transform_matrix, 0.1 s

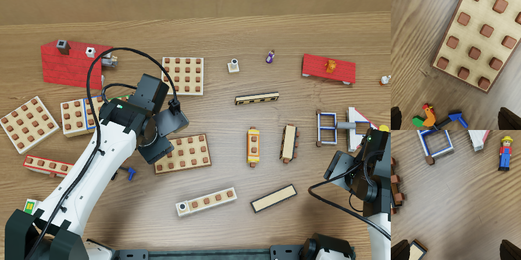R 189 -317 172, 37 -20 -91, -48 -88 0, 64. L 284 129 136, 15 -8 -99, -83 -55 -8, 66. Camera 34 36 906, 34 -1 -94, -3 -100 0
right matrix: 0.798 -0.479 0.365 0.189 -0.435 -0.878 -0.200 -0.317 0.416 0.000 -0.909 0.172; gripper: 0.064
left matrix: 0.536 -0.831 0.149 0.284 -0.832 -0.550 -0.075 0.129 0.145 -0.084 -0.986 0.136; gripper: 0.066

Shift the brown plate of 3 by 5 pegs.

right matrix: 0.794 -0.484 0.369 0.190 -0.441 -0.875 -0.198 -0.318 0.418 -0.006 -0.908 0.172; gripper: 0.063
left matrix: 0.270 -0.959 0.080 0.279 -0.962 -0.272 -0.017 0.081 0.038 -0.073 -0.997 0.113
